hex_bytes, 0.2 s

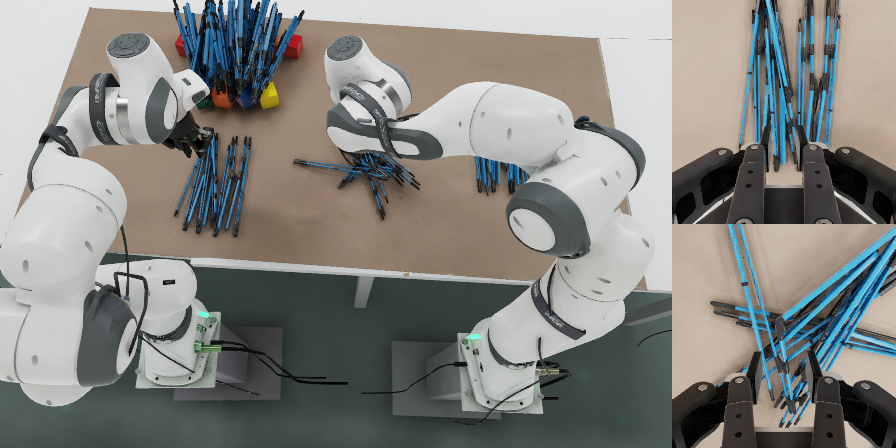R 63 1001 611, 11 99 -3, 41 -2 91, 38. L -327 930 558, 3 100 0, 100 -3 -7, 24. Camera 1097, 0 93 38, 100 0 0

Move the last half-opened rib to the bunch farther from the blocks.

93E74380F7F37EA6F18F78058088068037F37F2BBC
